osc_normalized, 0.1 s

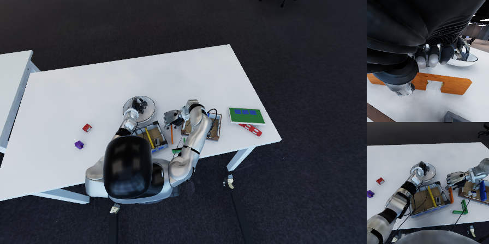R 294 -119 28, -1 2 -100, -3 -100 -2, 27, tips -12 -77 133, -12 -117 132, 0 -81 80, 14 -82 76, 29 -85 72. L 466 24 32, 39 -66 -64, 89 44 9, 32, tips -7 70 135, -10 115 132, 0 80 79, 14 84 74, 31 84 74. Camera -142 -125 831, 50 -6 -87, -14 -99 0

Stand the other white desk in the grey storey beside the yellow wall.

[-0.002, -0.001, 0.050, 0.000, 0.000, 0.000, 0.33, 0.000, 0.000, 0.000, 0.000, 0.000, 0.000, 0.000, 0.000, 0.000, 0.000, 0.000, 0.000, 0.000, 0.000, 0.000, 0.000, 0.000, 0.000, 0.000, 0.000, 0.000, 0.16, 0.000, 0.000, 0.000, 0.000, 0.000, 0.000, 0.000, 0.000, 0.000, 0.000, 0.000, 0.000, 0.000, 0.000, 0.000]
